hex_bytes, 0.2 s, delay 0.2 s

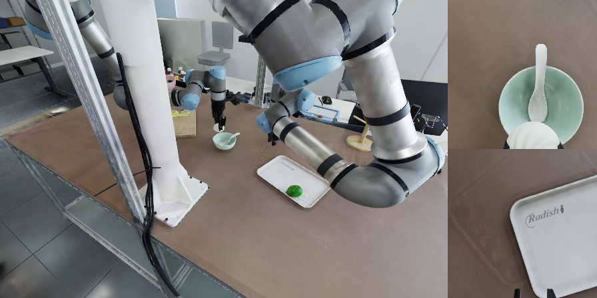R 232 622 854, 0 100 0, 40 0 -92, 29. L -29 653 1035, 0 100 0, 41 0 -91, 49. Camera 788, 0 62 79, 100 0 0

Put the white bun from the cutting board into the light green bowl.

800800800800800800A8283985091E8008007F9E56
